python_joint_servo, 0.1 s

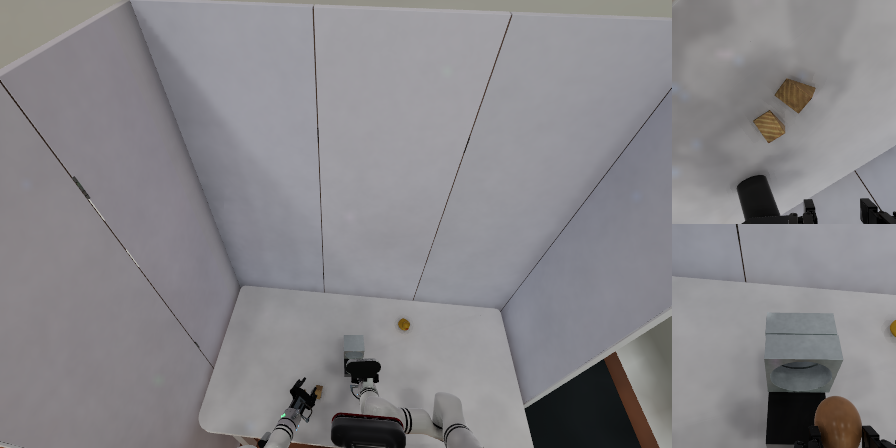R joints 45 125 -142 -108 -3 108 78, 332 -32 153, 62 -1 -78, 3 -100 3, 37. L joints 46 -116 126 119 158 23 48, 290 157 130, 78 -25 -57, 52 77 37, 41. Camera -70 64 1353, 67 0 -74, 1 -100 1
right.servo_j([0.793, 2.181, -2.486, -1.890, -0.055, 1.885, 1.362])
right.gripper.move(0.037)
left.servo_j([0.809, -2.030, 2.197, 2.073, 2.752, 0.405, 0.835])
left.gripper.move(0.041)

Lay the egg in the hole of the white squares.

right.servo_j([0.864, 2.174, -2.550, -1.831, -0.043, 1.852, 1.484])
right.gripper.move(0.000)
left.gripper.move(0.042)
